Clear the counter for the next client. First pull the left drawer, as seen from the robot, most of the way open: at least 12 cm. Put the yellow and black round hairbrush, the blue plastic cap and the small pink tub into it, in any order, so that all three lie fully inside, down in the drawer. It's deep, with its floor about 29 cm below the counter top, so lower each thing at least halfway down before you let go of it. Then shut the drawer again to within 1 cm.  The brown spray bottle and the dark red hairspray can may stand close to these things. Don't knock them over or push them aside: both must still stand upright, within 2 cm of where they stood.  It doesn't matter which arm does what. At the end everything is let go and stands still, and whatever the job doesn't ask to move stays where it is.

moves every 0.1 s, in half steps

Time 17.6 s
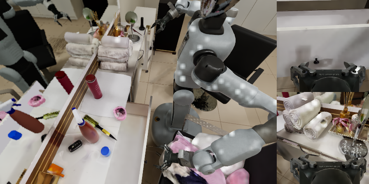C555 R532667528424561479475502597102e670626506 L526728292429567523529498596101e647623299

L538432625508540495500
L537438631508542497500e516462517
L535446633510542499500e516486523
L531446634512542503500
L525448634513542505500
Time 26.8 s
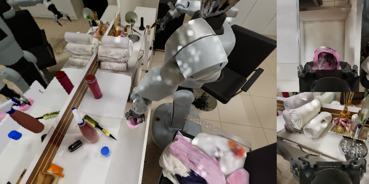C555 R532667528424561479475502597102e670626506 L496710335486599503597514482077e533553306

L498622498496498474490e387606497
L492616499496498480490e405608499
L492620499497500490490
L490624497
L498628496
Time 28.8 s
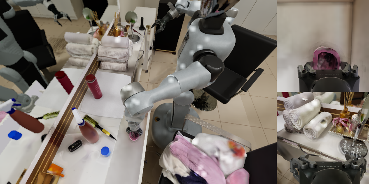C555 R532667528424561479475502597102e670626506 L495768335497600501598503482082e502604310

L500462500500500500512
L504444496
L506412495
L508386497
L506370501
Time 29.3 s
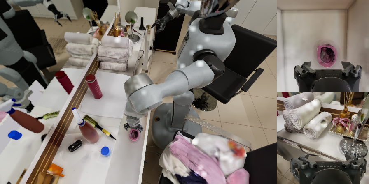C555 R532667528424561479475502597102e670626506 L494748335497600500598503483090e509587305

L510370501e574400455
L510368499e584404456
L510368501
L512368497502498502500
L521370488504498504500
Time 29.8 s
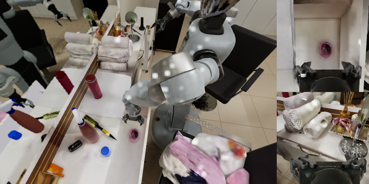C555 R532667528424561479475502597102e670626506 L495714334496600501599504484090e532562298

L536376478507496505500
L547382467507494507500
L566396456511492511500e689438482
L575404447513490515500e709446502
L591424441517486514500
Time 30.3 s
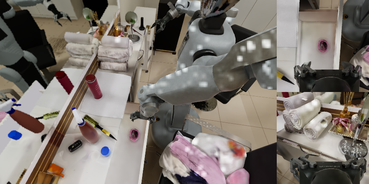C555 R532667528424561479475502597102e670626506 L509686323486598510598515490090e575545297

L594434433520484516500
L600450428522484516500
L599458424522482518500
L591464419524480518500
L578464412524478518500
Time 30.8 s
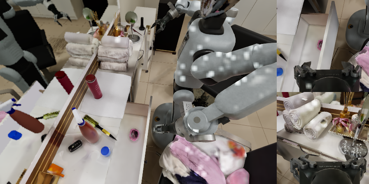C555 R532667528424561479475502597102e670626506 L532673305469591527595530507090e617544311

L546472415519480512500
L520480420517482508500e546546480
L482488435515484505500e522546452
L452494444510484503500
L414502460506488497500
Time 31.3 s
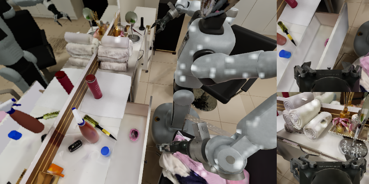C555 R532667528424561479475502597102e670626506 L529669289459585533591533526090e622552305

L390508466503488494500e426518419
L376514480501490492500e412522418
L372516484499492492500
L370518490497492490500
L370518490497492490500
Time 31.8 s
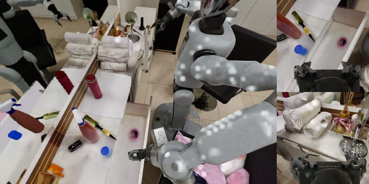C555 R532667528424561479475502597102e670626506 L498672285463588529590526535090e598557287

L369518492497492490500
L368518490497492490500
L377520494497492492500
L387522495497492494500e403552469
L422532501498496496500e426544479
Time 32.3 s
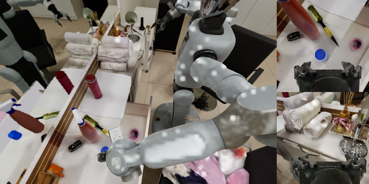C555 R532667528424561479475502597102e670626506 L468678285468591525589521540090e573568276

L448540505
L476528504
L492510503
hold
hold
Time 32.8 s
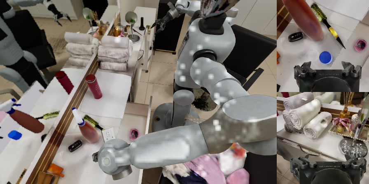C555 R532667528424561479475502597102e670626506 L463682285468591525589521540090e568574274

hold
L494524503500498498482
L489546507500498498482
L485564515500500498486
L481564516
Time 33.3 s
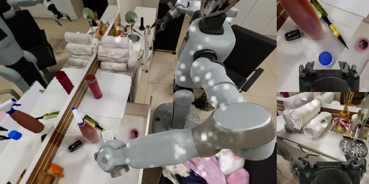C555 R532667528424561479475502597102e670626506 L461691287469592524589520540072e564579272

L483548514
L489532509
L492514503
L498506502
hold
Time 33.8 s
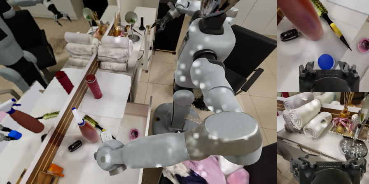C555 R532667528424561479475502597102e670626506 L459697289469592524589520540072e562585270

hold
L500500500500500500460
L500500500500500500460
L500500500500500500460
L500502500500500500460
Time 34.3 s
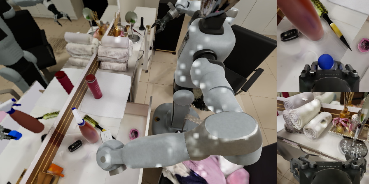C555 R532667528424561479475502597102e670626506 L459697289469592524589520540048e562584270

L500502500500500500460
L500500500500500500460
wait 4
L502480500
L502458500
L506436503500504500490
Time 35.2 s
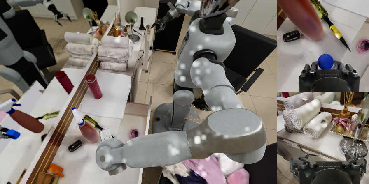C555 R532667528424561479475502597102e670626506 L459691288469592524589520540048e563581271

L513428511500508500490
L539438530500520502490
L565452546498532502490
L593484567498544502490
L606506580500552504490
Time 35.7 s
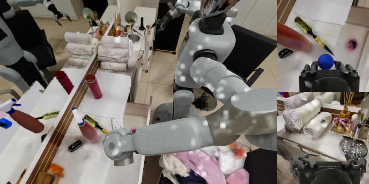C555 R532667528424561479475502597102e670626506 L472680298473591531596523515047e571569275

L606538580502550502490
L593554571502544504490
L565564550502528502490
L541562532502516500490
L518536518502508500490
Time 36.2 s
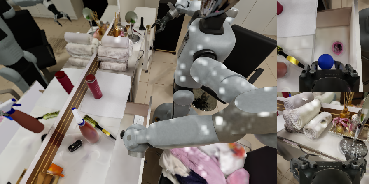C555 R532667528424561479475502597102e670626506 L488693310480591538596526489047e575568276

L511512509e492496503
Le497490506
hold
hold
hold
L500526502500502496490
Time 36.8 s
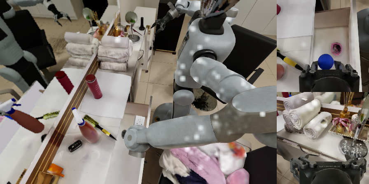C555 R532667528424561479475502597102e670626506 L489695311481591538596525488047e573570275

L500554502497502492490
L502594500497502486490
L502614498496502482490
L502626498498502480490
L498624498498502482490
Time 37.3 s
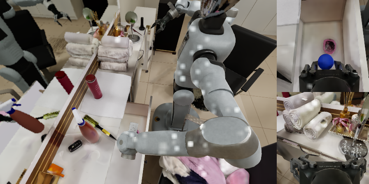C555 R532667528424561479475502597102e670626506 L490720312495593536598511484047e562592269

L495624494497500490490e472630485
L497626494500498496490e487624493
L501626494500498496490
L502628498
L500614496
